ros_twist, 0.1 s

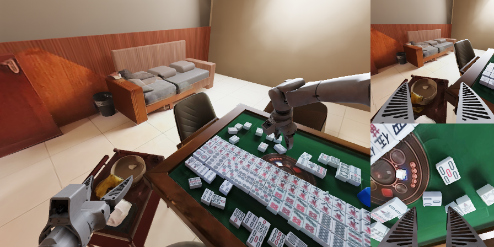R 629 -495 39, 12 -42 -90, 97 26 0, 71. L 343 269 141, 93 2 -37, 2 -100 -2, 118. Base. Camera 49 25 583, 81 0 -59, 0 -100 0

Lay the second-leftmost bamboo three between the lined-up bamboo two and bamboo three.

right_twist: {linear: {x: 0.007, y: -0.029, z: -0.007}, angular: {x: 0.00, y: 0.00, z: 0.00}}
right_gripper: {position: 0.073}
left_twist: {linear: {x: 0.000, y: 0.000, z: 0.000}, angular: {x: 0.00, y: 0.00, z: 0.00}}
left_gripper: {position: 0.118}
cmd_vel: {linear: {x: 0.000, y: 0.000}, angular: {z: 0.00}}
